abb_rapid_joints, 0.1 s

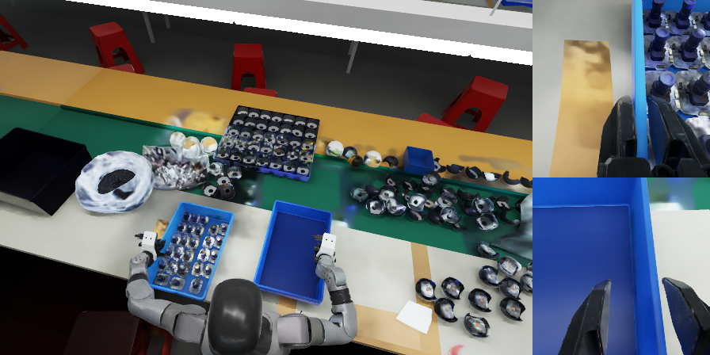R joints -17 -56 -3 -10 85 49 -40, 333 -286 117, 76 -17 -63, -21 -98 1, 37. L joints -38 74 -63 50 -87 -8 -33, 341 373 60, 82 -14 -56, -17 -99 0, 11. Camera -130 -46 1120, 62 0 -79, 5 -100 3
T_ROB_R: MoveAbsJ [-16.9,-55.9,-3.1,-10.4,84.7,49.1,-40.2], vmax, fine, tool0;
T_ROB_R: g_MoveTo 37.2;
T_ROB_L: MoveAbsJ [-37.7,74.3,-63.3,49.7,-87.4,-7.6,-33.2], vmax, fine, tool0;
T_ROB_L: g_MoveTo 11.1;

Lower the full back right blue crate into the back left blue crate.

T_ROB_R: MoveAbsJ [-18.9,-53.4,-1.4,-12.9,86.9,49.9,-45.6], vmax, fine, tool0;
T_ROB_R: g_MoveTo 37.6;
T_ROB_L: MoveAbsJ [-36.8,75.8,-63.1,43.1,-88.1,-7.7,-28.3], vmax, fine, tool0;
T_ROB_L: g_MoveTo 0.0;
